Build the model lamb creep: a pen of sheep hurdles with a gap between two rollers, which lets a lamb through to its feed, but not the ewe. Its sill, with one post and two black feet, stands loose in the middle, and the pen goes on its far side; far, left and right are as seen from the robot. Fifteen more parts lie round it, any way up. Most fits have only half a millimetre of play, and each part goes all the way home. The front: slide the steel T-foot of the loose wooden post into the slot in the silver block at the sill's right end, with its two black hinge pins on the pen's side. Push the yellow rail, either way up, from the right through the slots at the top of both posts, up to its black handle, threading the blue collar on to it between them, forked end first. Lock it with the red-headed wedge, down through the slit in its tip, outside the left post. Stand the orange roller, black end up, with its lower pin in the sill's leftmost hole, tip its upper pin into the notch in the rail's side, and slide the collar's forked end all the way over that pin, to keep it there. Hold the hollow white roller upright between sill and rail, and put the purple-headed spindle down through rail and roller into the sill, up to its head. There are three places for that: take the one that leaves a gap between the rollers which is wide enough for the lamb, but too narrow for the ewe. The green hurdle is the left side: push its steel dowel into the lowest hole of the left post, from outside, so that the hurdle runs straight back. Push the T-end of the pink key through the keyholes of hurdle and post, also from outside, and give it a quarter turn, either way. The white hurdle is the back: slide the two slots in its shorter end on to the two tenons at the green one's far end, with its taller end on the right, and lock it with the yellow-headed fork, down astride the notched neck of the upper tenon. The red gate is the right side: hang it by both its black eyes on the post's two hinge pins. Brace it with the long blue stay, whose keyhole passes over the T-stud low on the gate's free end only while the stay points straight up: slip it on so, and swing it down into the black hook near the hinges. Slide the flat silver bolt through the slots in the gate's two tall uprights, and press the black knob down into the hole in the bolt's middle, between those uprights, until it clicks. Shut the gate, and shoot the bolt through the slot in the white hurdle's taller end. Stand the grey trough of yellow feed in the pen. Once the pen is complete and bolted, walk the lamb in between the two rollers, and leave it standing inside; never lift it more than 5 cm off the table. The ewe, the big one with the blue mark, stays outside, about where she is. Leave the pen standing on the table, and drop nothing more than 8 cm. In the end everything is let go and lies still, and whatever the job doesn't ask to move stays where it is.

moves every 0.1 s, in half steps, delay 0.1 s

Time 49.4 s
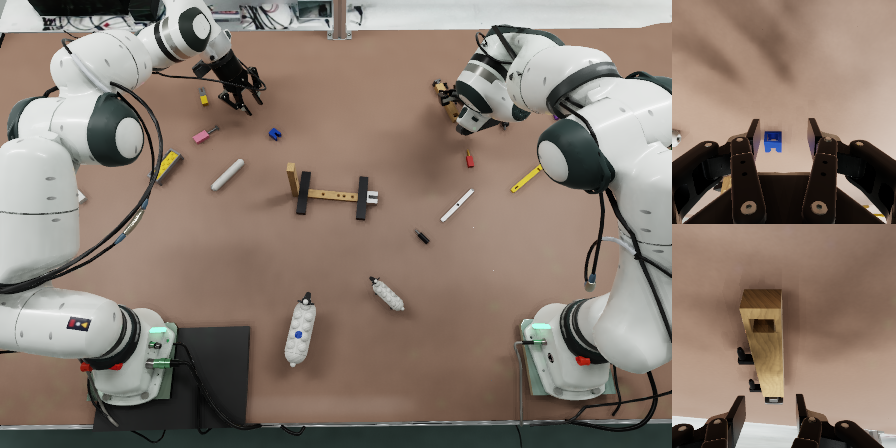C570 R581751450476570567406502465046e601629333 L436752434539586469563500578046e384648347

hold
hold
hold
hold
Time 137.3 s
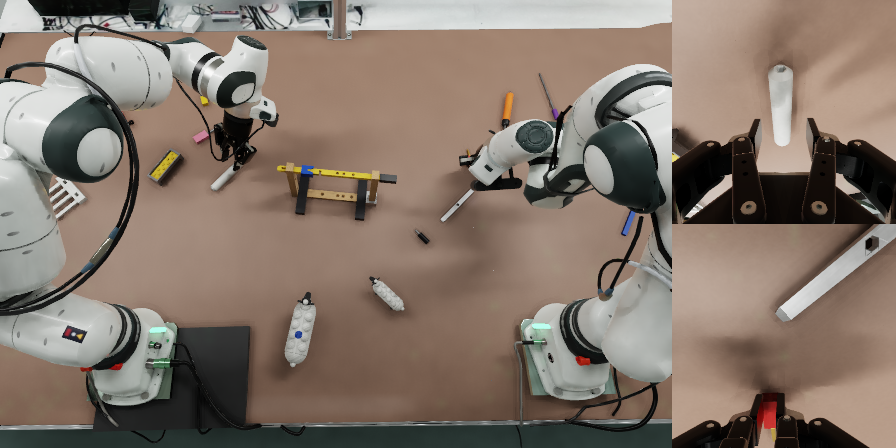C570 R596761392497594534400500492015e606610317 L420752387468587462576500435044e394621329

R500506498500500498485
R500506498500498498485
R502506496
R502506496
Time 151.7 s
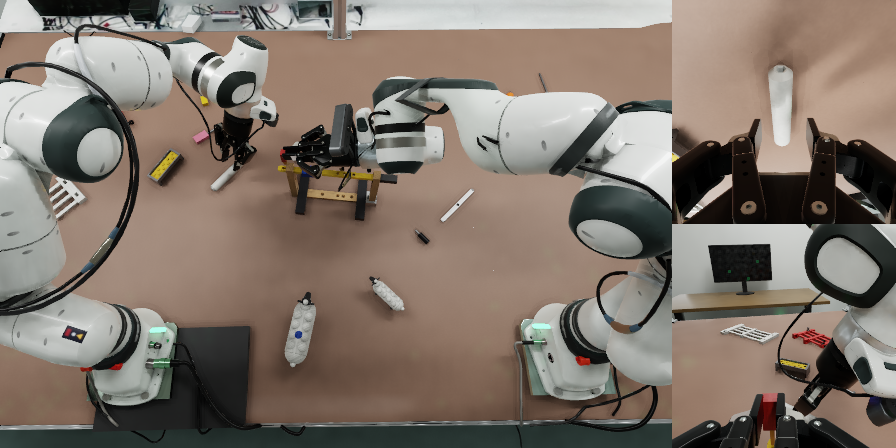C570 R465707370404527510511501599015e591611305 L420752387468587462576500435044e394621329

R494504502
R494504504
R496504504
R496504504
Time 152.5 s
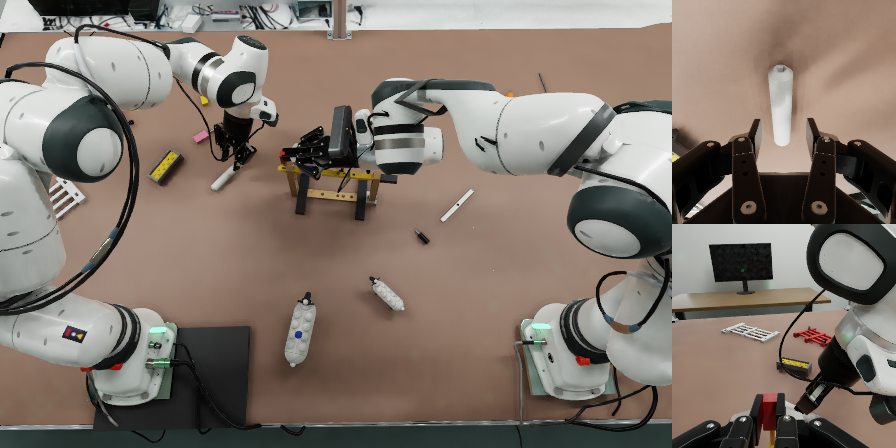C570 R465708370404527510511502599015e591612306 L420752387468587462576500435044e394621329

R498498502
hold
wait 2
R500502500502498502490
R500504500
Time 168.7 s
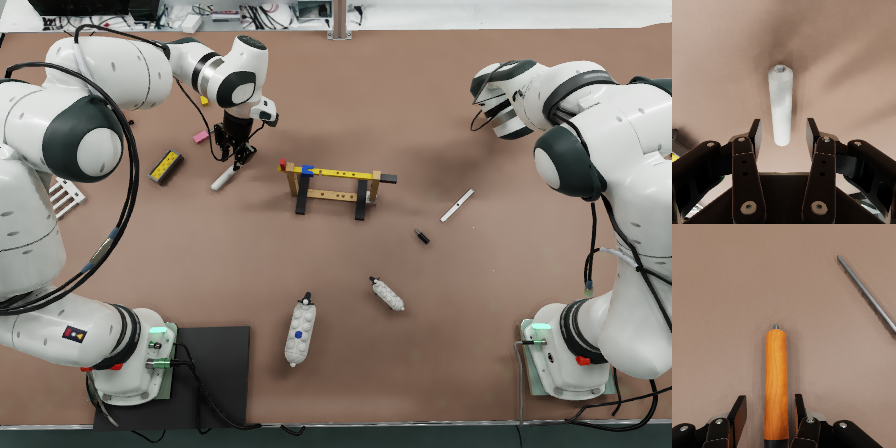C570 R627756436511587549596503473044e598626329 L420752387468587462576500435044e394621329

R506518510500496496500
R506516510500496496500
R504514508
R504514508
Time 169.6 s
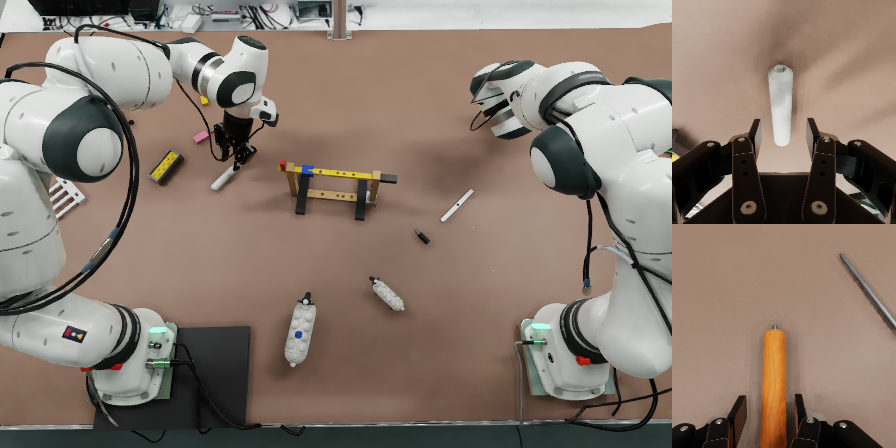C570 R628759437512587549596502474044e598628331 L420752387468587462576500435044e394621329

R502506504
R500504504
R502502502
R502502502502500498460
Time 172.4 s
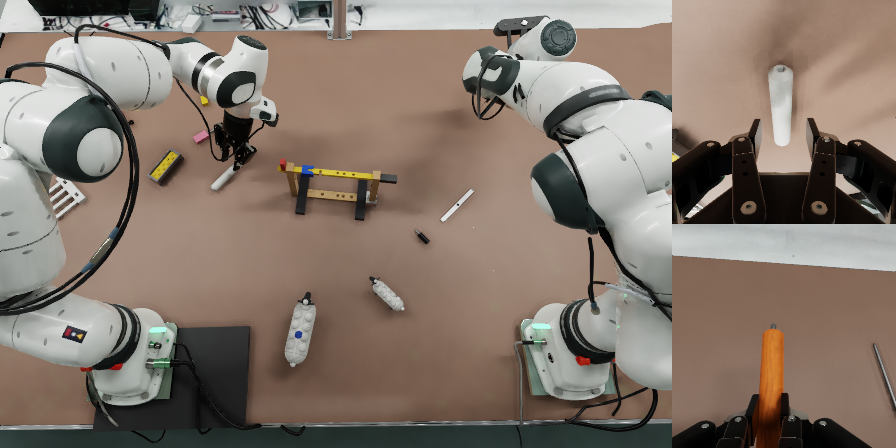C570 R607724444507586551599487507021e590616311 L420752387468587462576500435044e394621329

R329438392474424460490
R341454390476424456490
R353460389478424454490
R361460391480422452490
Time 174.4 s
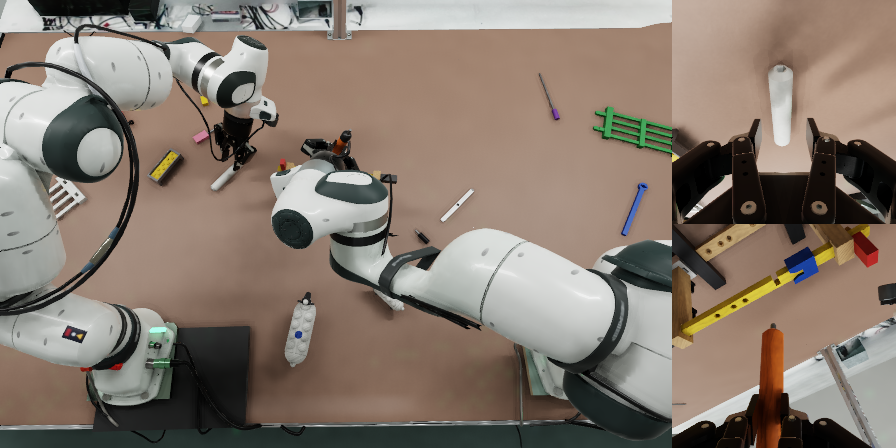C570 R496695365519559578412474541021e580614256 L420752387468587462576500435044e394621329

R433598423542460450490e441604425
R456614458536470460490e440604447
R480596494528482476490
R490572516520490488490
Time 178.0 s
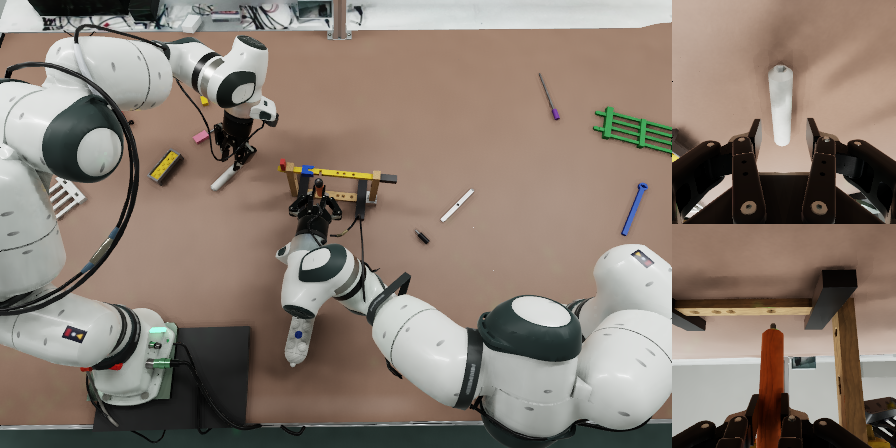C570 R486737362509533594400500510021e562645248 L420752387468587462576500435044e394621329

hold
hold
hold
hold
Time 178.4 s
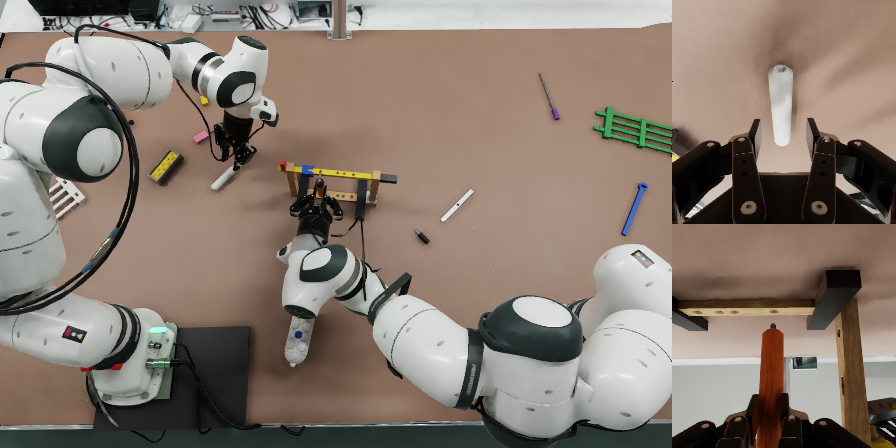C570 R486736362510533594401500510021e562645248 L420752387468587462576500435044e394621329

hold
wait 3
R498506504500502498490
R496510508
R494510508
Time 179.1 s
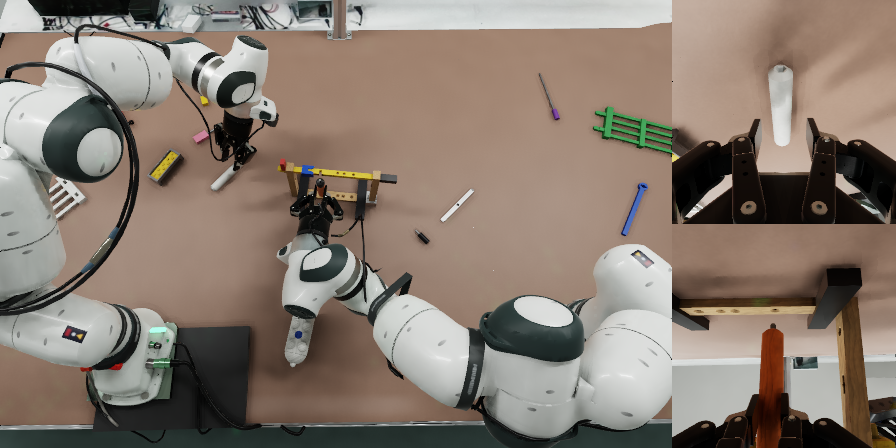C570 R486736362510533594401500511021e562645248 L420752387468587462576500435044e394621329

R492514508
R492514508
R492516508
R492516508
R492518508
R492518510
R492518510
R492518510
R492518510
R490518510
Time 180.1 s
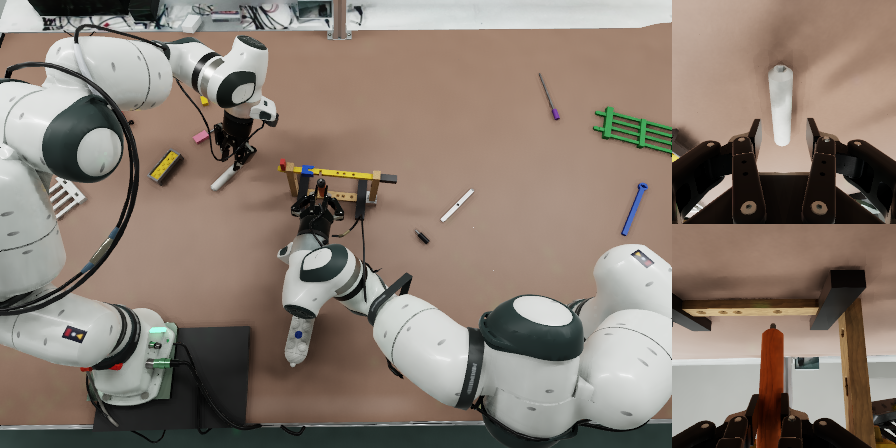C570 R487737362511534594401500511021e562645248 L420752387468587462576500435044e394621329

R488514510
R488510506
R490506504
R490504500
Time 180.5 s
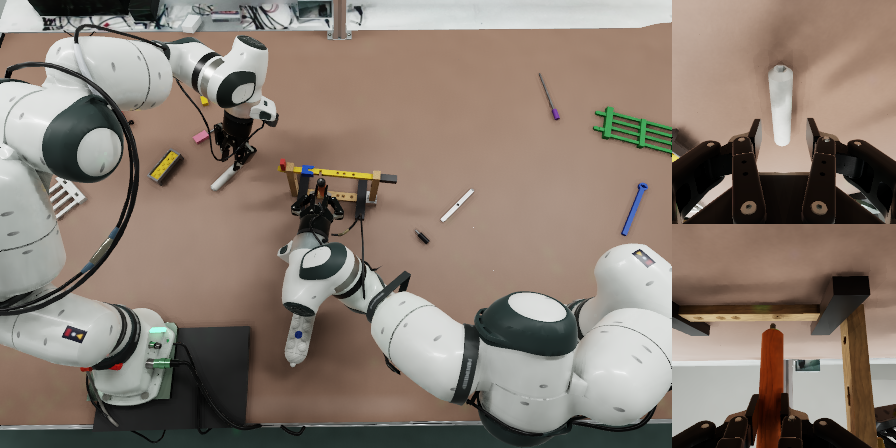C570 R487739363511534594401501511021e561646250 L420752387468587462576500435044e394621329

R492504500
R492504500
R496506502
R500506502
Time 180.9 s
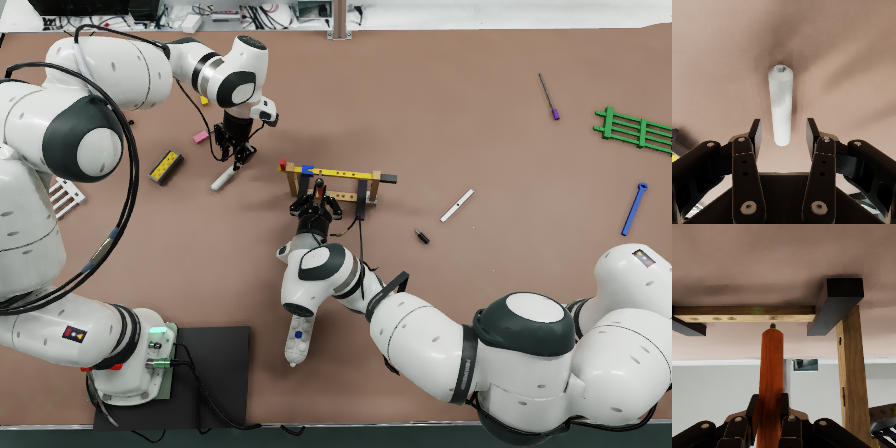C570 R486739363510533594401501511021e561647250 L420752387468587462576500435044e394621329

R500504502
hold
hold
hold
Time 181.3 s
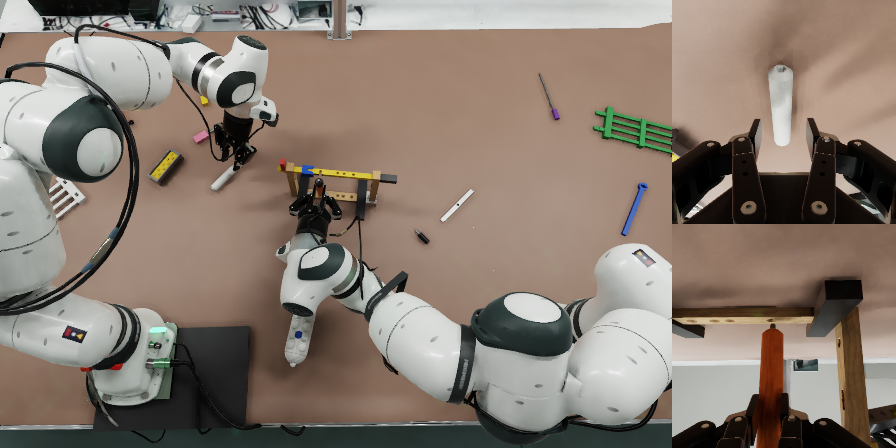C570 R485740363511533594401500511021e560648250 L420752387468587462576500435044e394621329

hold
hold
R502500500
hold
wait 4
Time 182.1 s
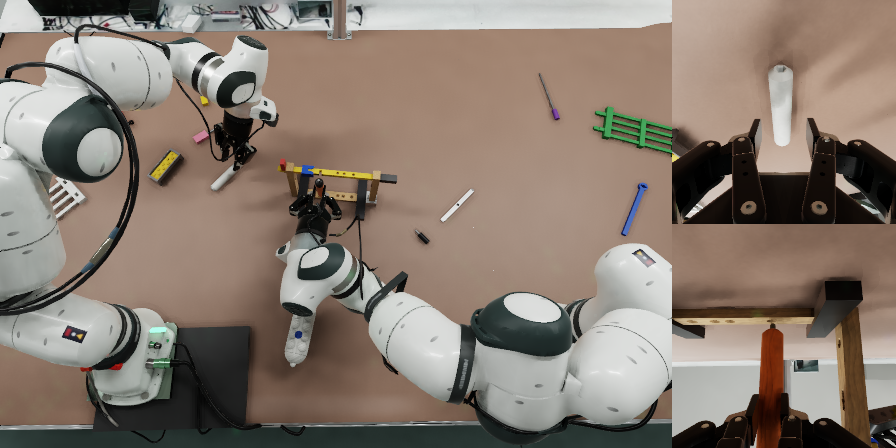C570 R486740363511533594401501511021e560648250 L420752387468587462576500435044e394621329

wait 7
R502502500
hold
hold
R502504500
R502504500
R502506500
R502506500
R502506500
R500504500
R500504502
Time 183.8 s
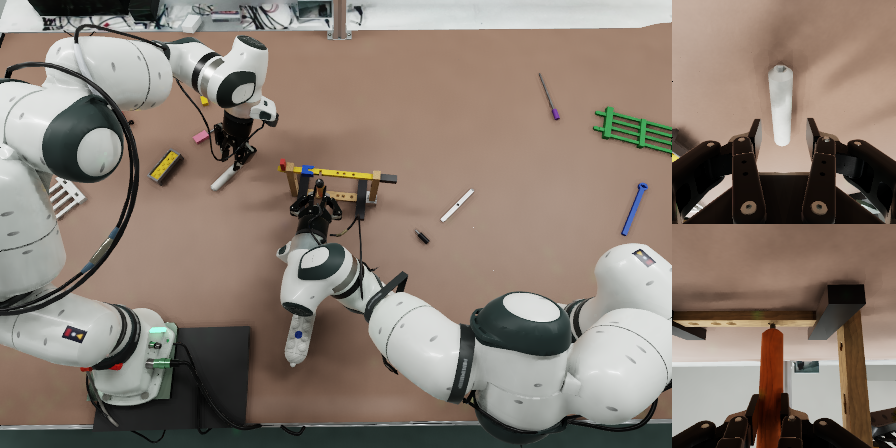C570 R486740363511534594401501511021e560648250 L420752387468587462576500435044e394621329

R500504502
R498504502
R498506502
R498506502
R496506500
R496506502
R496506500
R496506500
R496506500
R496506500
R496506502
R498506500
R498504500
R498504500
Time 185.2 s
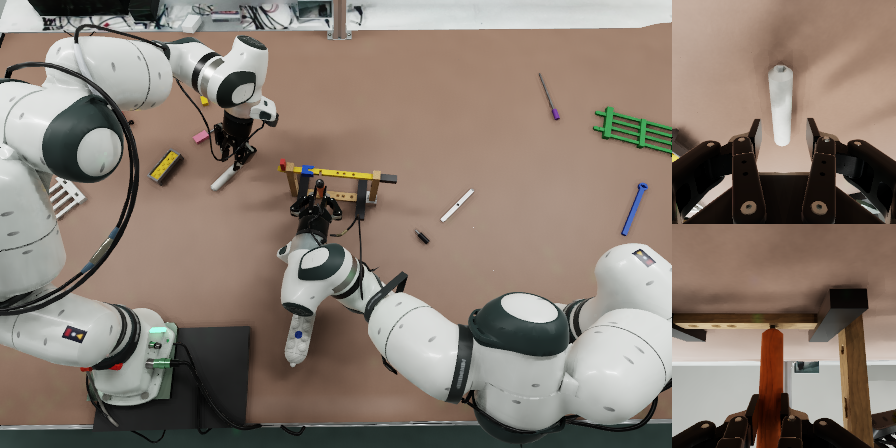C570 R486741364511533594401502511021e560649250 L420752387468587462576500435044e394621329

hold
hold
hold
hold
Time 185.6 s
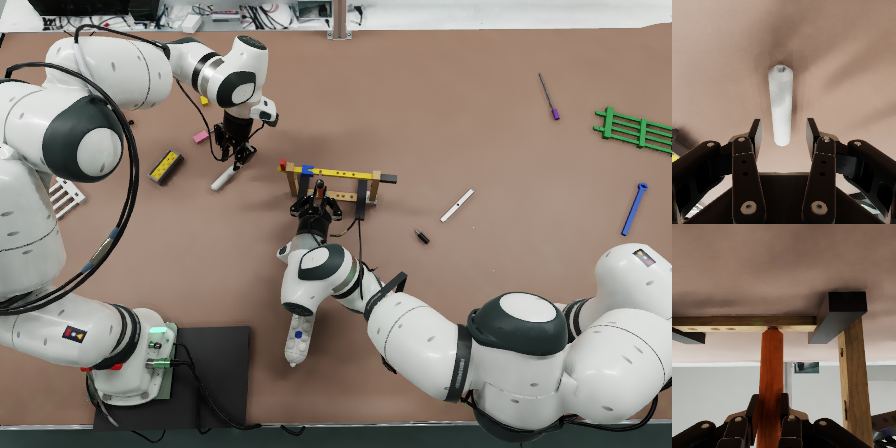C570 R486742364511533594401501511021e560649250 L420752387468587462576500435044e394621329

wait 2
R500496502498502500490
R500498506494502500490
R500498508490502500490
R500498508488500500490
R500498510486500500490
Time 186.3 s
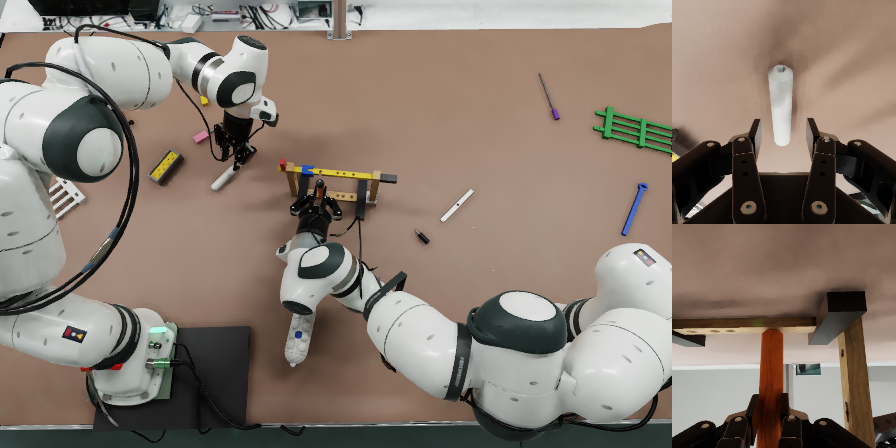C570 R486742364512535593401500512021e560649251 L420752387468587462576500435044e394621329

R500498510484498498490
R500498508486498498490
R500498504488498498490
R502498502492498498490
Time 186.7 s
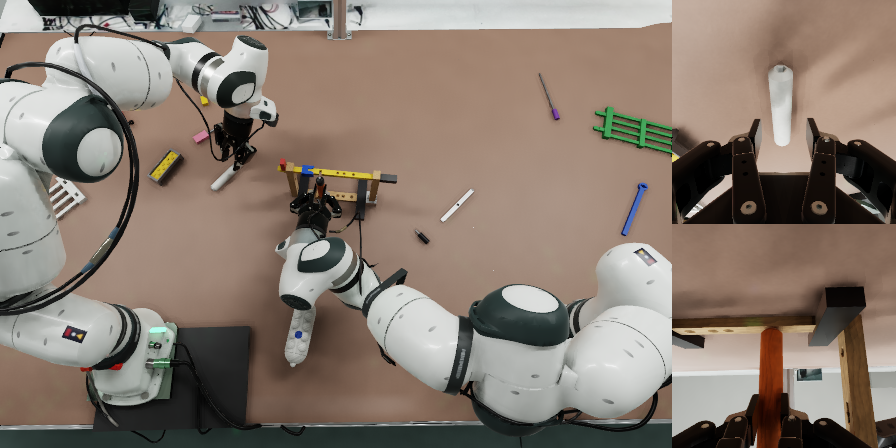C570 R486742365512538592401500513021e560648253 L420752387468587462576500435044e394621329

R502498500492498498490
R502498500494498498490
R502498498494498498490
hold
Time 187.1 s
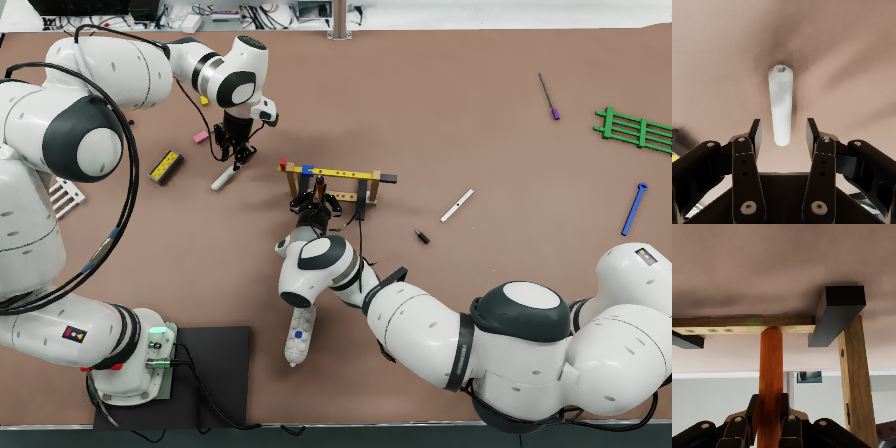C570 R486742366512539591401500513021e560647253 L420752387468587462576500435044e394621329

R502498496
R502498496
R502498494
R502498494
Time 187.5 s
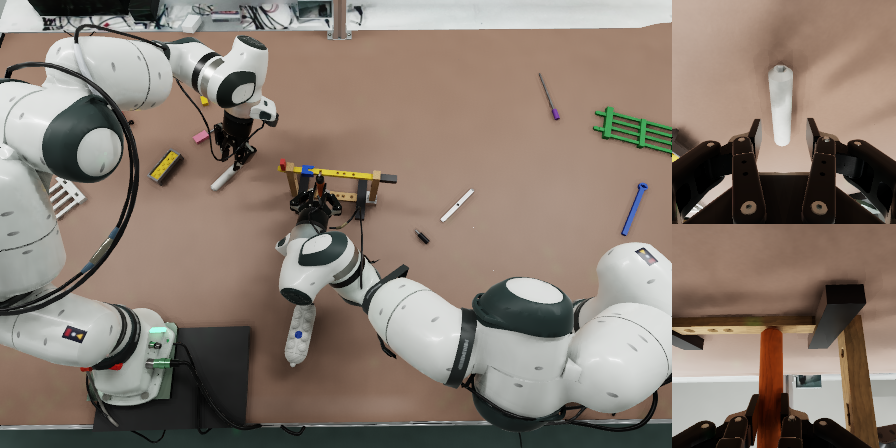C570 R486742366511541590401501512021e560645254 L420752387468587462576500435044e394621329

R502498494
R502498494
R502498496
R502498496
R502498496
R502498496
R502498496
R502498496
R502498498
hold
R502498502500500500490
R502498504
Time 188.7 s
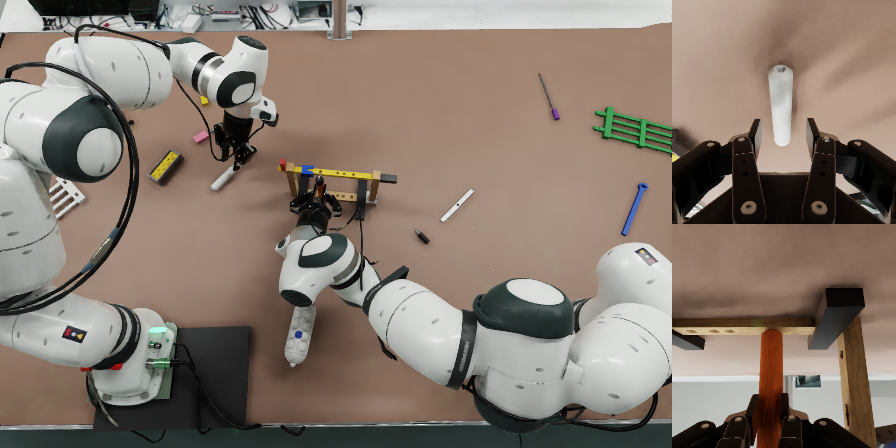C570 R486742365511541590401501512021e560645254 L420752387468587462576500435044e394621329

R502498504
R502498504
R502498506
R504498506498500502490
R504498506
R502498508
R502498508
R502500510496502502490
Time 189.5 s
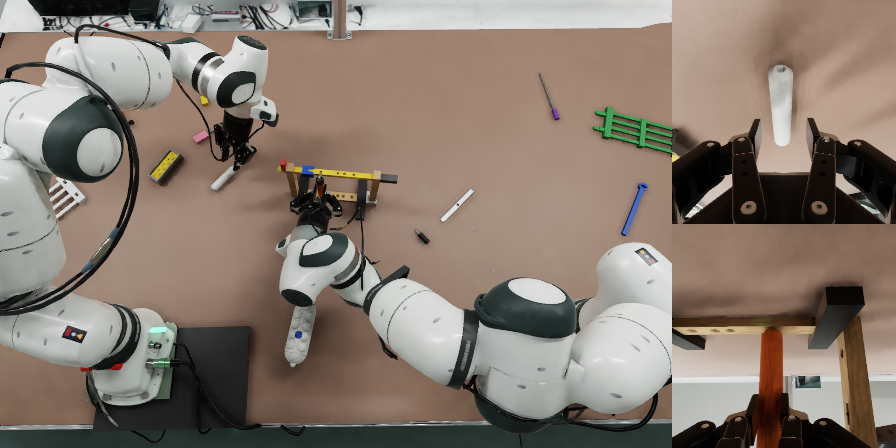C570 R486742365511542590401501512021e560645254 L420752387468587462576500435044e394621329

R502500510
R502500510494502502490
R502502512494500502490
R502502512492500500490
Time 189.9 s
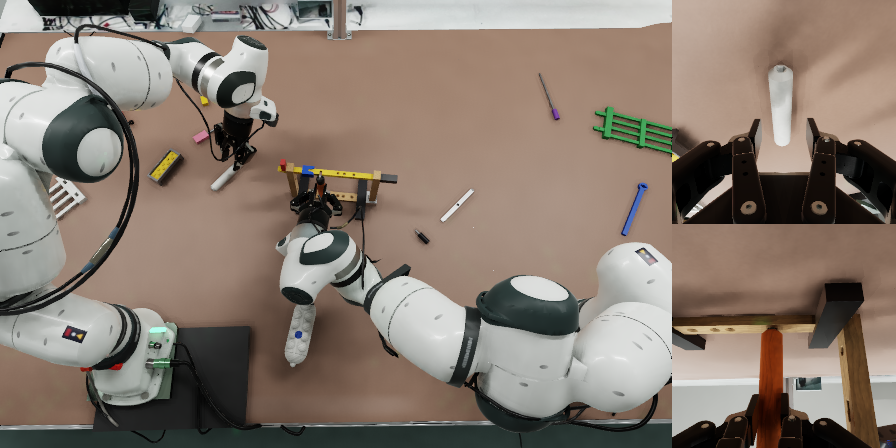C570 R486742365511544589401500512021e561643255 L420752387468587462576500435044e394621329

R500502512492500500490
R500502512492500498490
R500504512492500498490
R500504512492500498490
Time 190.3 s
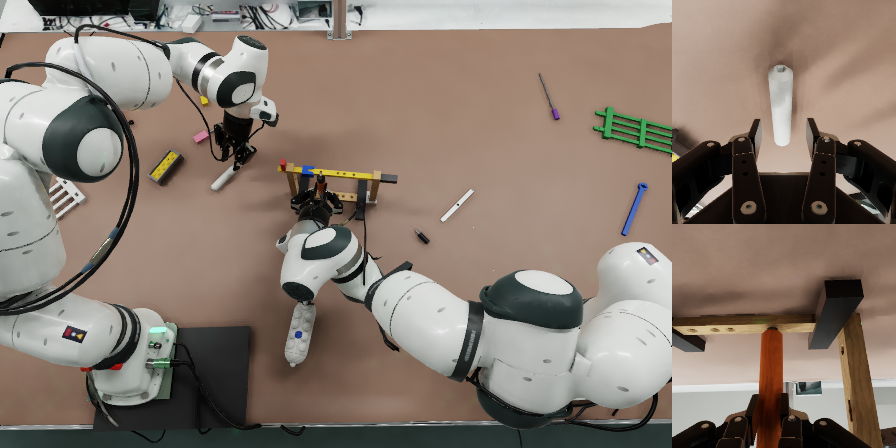C570 R486741366510546588401500512021e561642256 L420752387468587462576500435044e394621329

R500504510
R500504510
R500504508
R500504508
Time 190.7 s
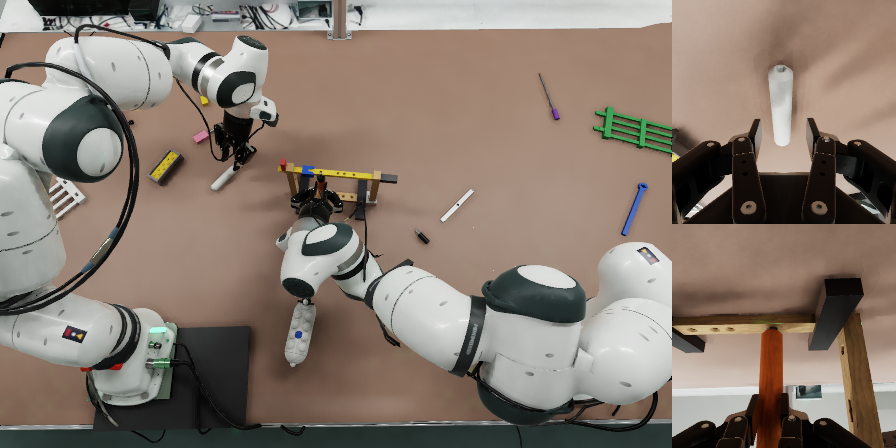C570 R486741366510548587401500512021e561640257 L420752387468587462576500435044e394621329

R500504508
R500504506
R500504506
R500504506
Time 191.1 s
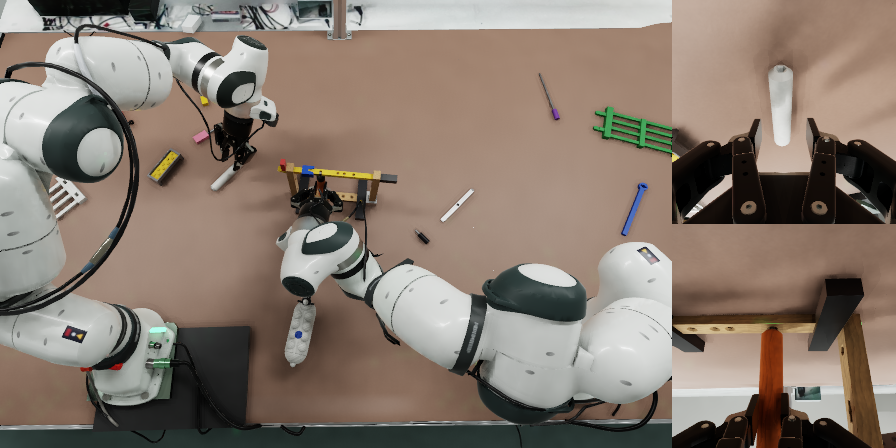C570 R486741367510549587401501511021e561640258 L420752387468587462576500435044e394621329

R500504506
R500504504
R500504504
R500504502
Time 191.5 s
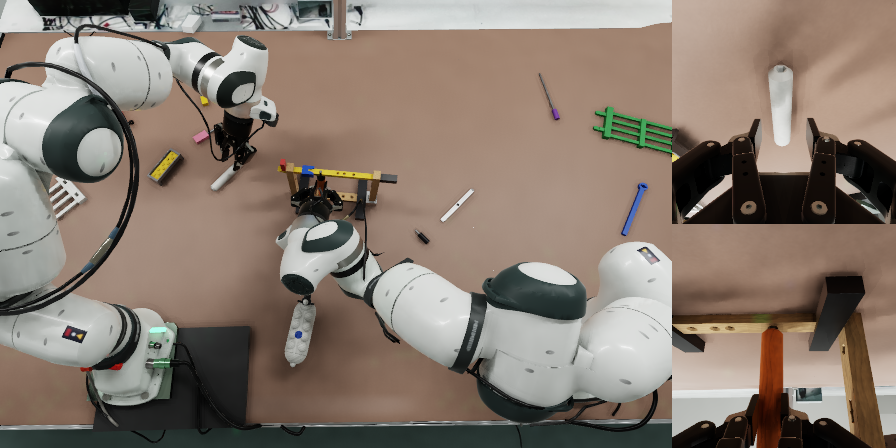C570 R486741367511550586401501512021e561640258 L420752387468587462576500435044e394621329

hold
hold
hold
hold
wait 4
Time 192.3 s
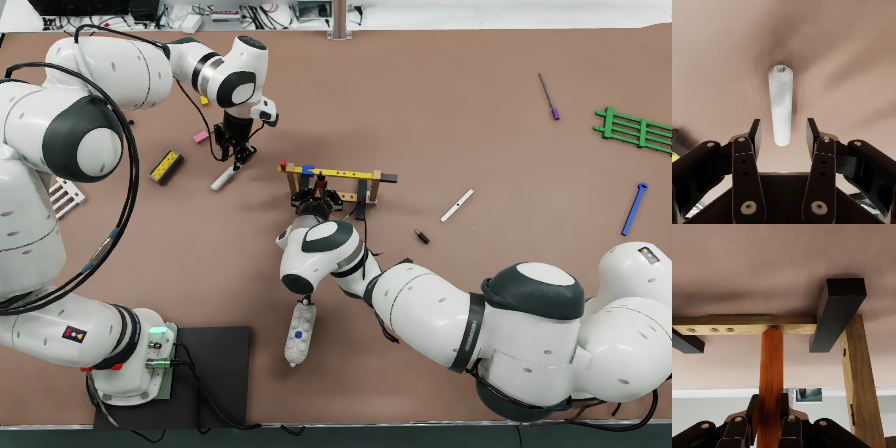C570 R486742367511549586401501512021e561641258 L420752387468587462576500435044e394621329

hold
hold
R498498500502500502518
R498498500502500502518
R498498500502500502518
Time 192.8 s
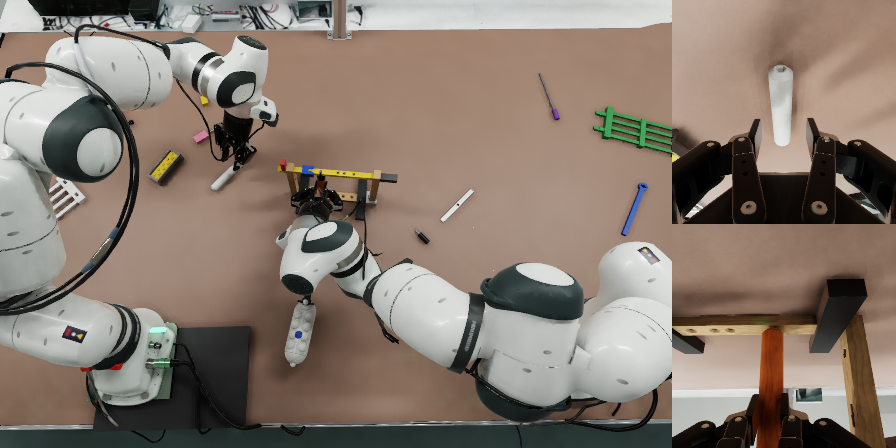C570 R487742367511549586401501512024e561641258 L420752387468587462576500435044e394621329

R498498498502500502512
R492494496
R490490494
R490490494
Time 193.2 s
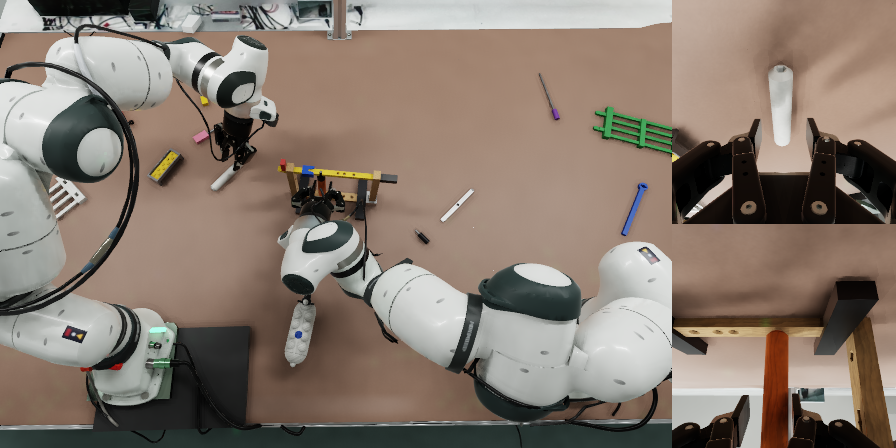C570 R487743368512549587401502512039e561642258 L420752387468587462576500435044e394621329

R492492496
R496494496
R498494496
R500496496
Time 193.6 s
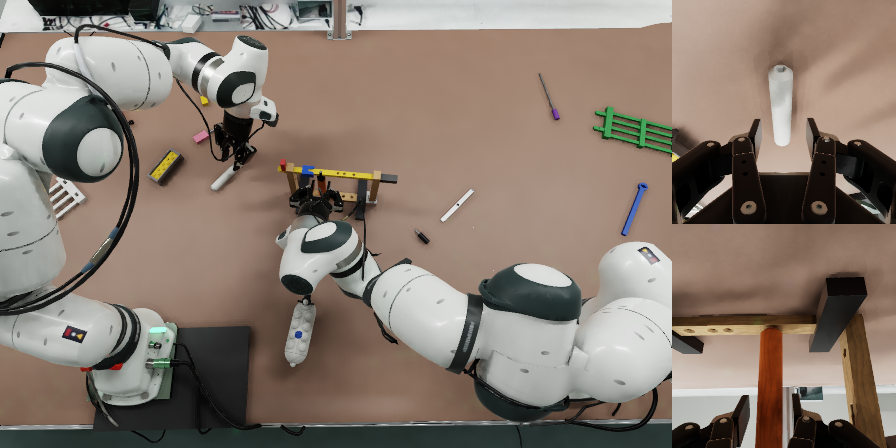C570 R486742368511548587401500512039e561642258 L420752387468587462576500435044e394621329

hold
hold
R502496490
R502490480
R500480468
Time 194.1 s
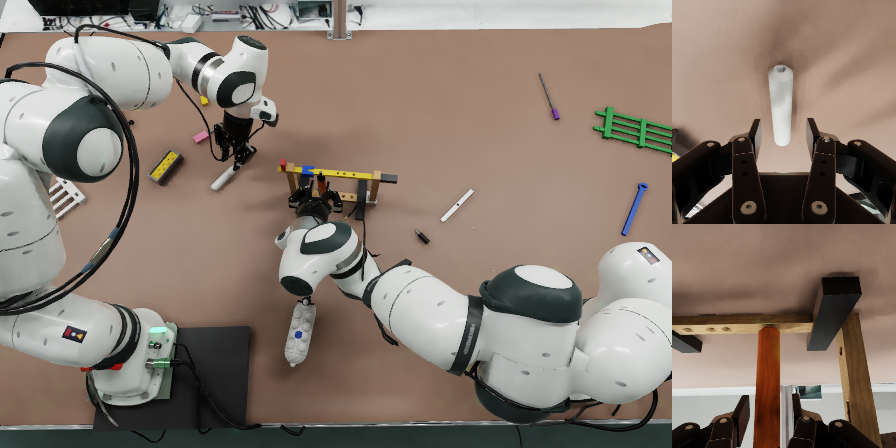C570 R486742367510548587401500512039e561641257 L420752387468587462576500435044e394621329

R502472458
R506452456494504504500
R508438456492508508500
R512416468486512516507
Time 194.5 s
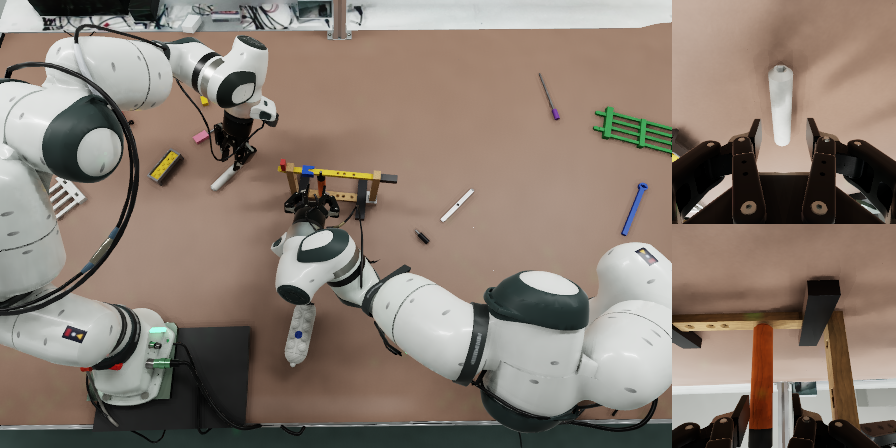C570 R483738362509548587401499511039e563639255 L420752387468587462576500435044e394621329

R514402478480516520507
R514396490472524532507
R514396498466530540500
R512414502460534544500
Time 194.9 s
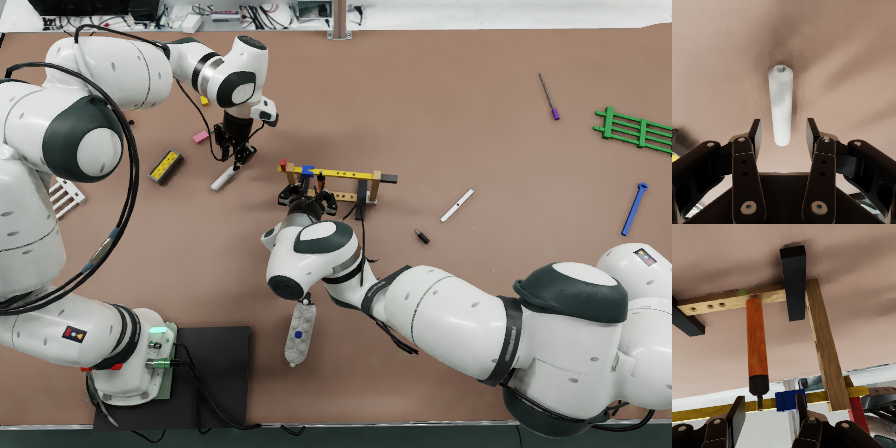C570 R482723360509555583403486520046e568629257 L420752387468587462576500435044e394621329

R510432506458538548500e553416577
R508456510456542548500e543436580
R502472508456546548500
R494482506456548546500
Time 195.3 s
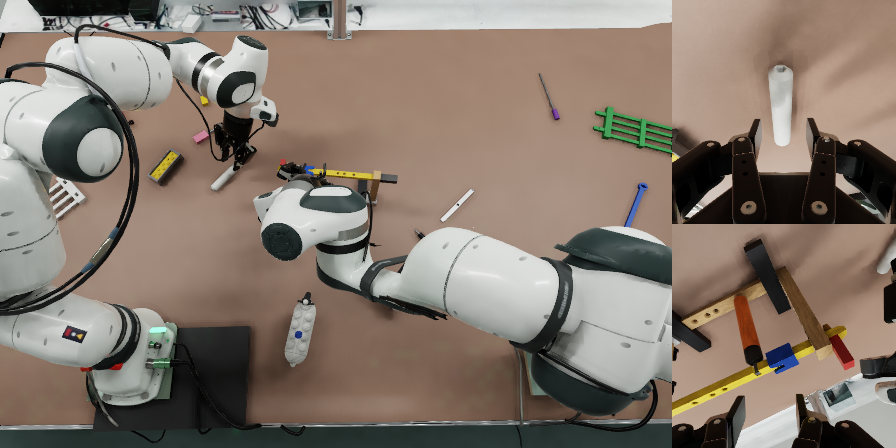C570 R483713362509572569415469543046e574618264 L420752387468587462576500435044e394621329

R488482506458550544500
R482486506460554540500
R482488508460556536500
R480490508460558534500
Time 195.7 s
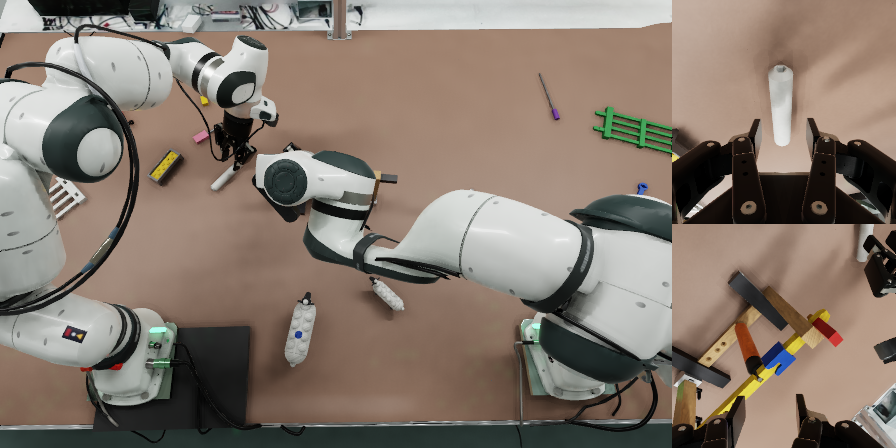C570 R483712363506587550438465570046e577615273 L420752387468587462576500435044e394621329

R478492510460558532500
R478496514460558528500
R478498516458560524500
R476506520460560520500
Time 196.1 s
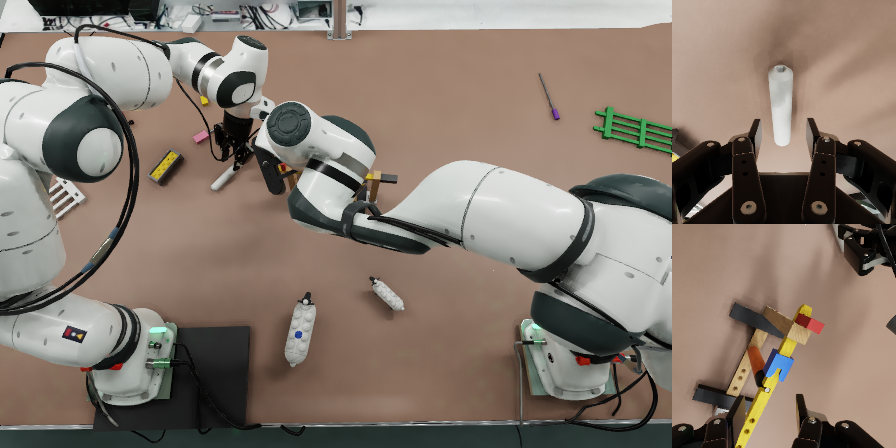C570 R482711364503596529468474591046e576616280 L420752387468587462576500435044e394621329

R472512524460560516500
R470528524466554512500
R470540524468546508500
R472548520480530504500
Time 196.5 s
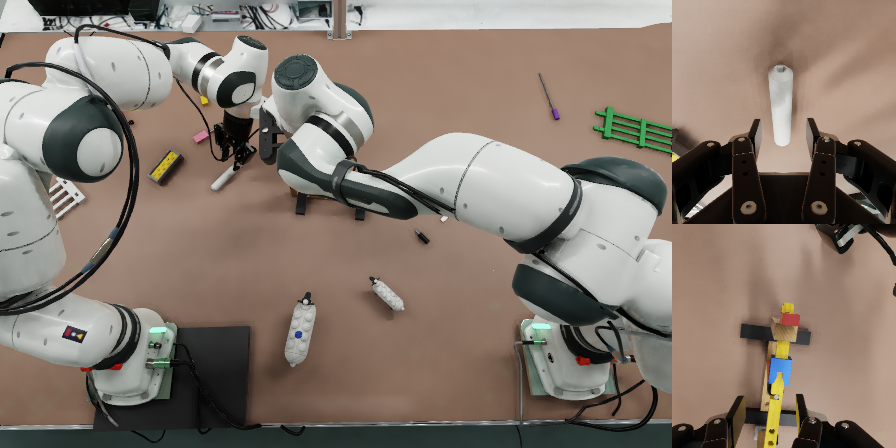C570 R481713366500600508499492600046e574620288 L420752387468587462576500435044e394621329

R476550514488518502500
R478534508494508500500e486532532
R480516502496504502500e494520526
R482500504
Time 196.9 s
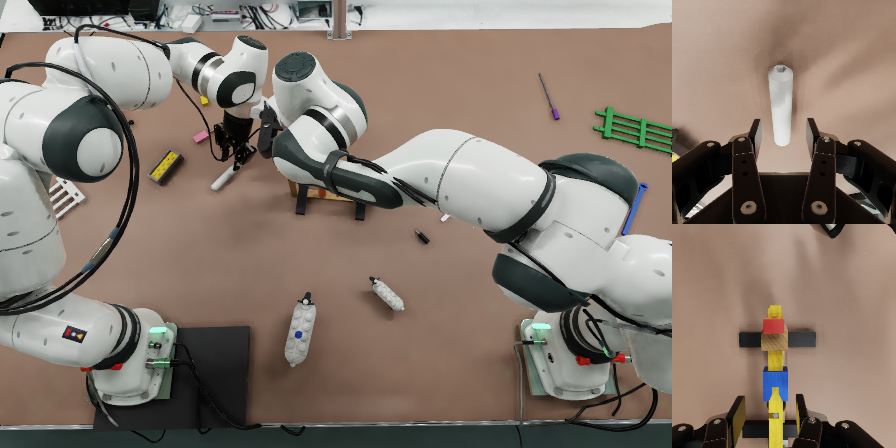C570 R480720367501600502509498600046e571625292 L420752387468587462576500435044e394621329

R488492512
R490490516
R492492514
R494494512
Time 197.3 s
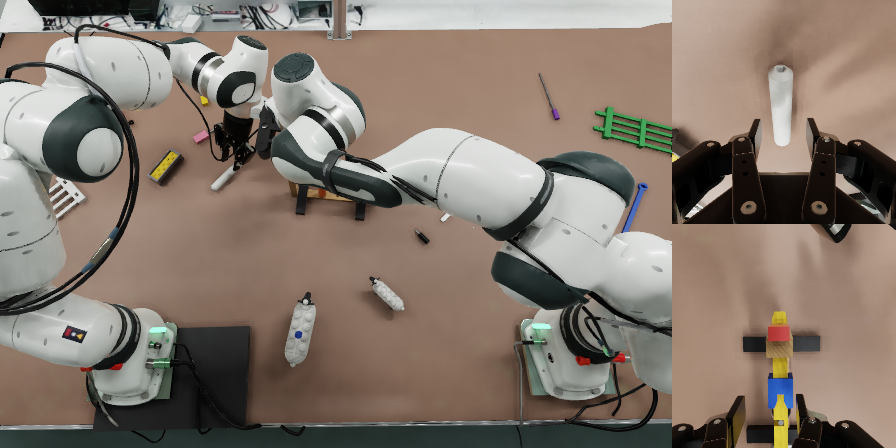C570 R479720366499600500510500600046e571626293 L420752387468587462576500435044e394621329

R498498510
R500500504
hold
hold
